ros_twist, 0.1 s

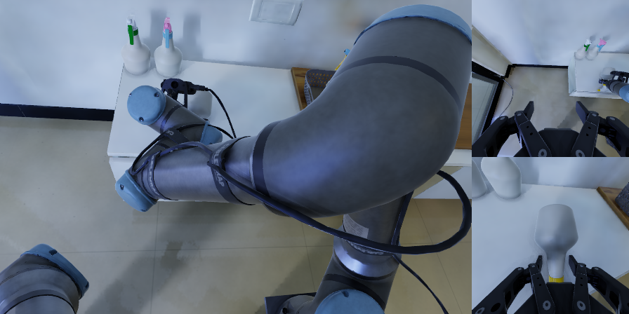R 558 -67 31, 49 -36 -80, -29 -93 23, 61. L 372 371 418, 48 2 -88, 3 -100 -1, 88. Camera 10 -20 734, 52 -20 -83, -10 -98 17

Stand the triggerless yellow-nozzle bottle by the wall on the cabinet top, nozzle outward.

right_twist: {linear: {x: -0.001, y: 0.001, z: 0.005}, angular: {x: 0.00, y: 0.00, z: 0.00}}
right_gripper: {position: 0.020}
left_twist: {linear: {x: 0.000, y: 0.000, z: 0.000}, angular: {x: 0.00, y: 0.00, z: 0.00}}
left_gripper: {position: 0.088}
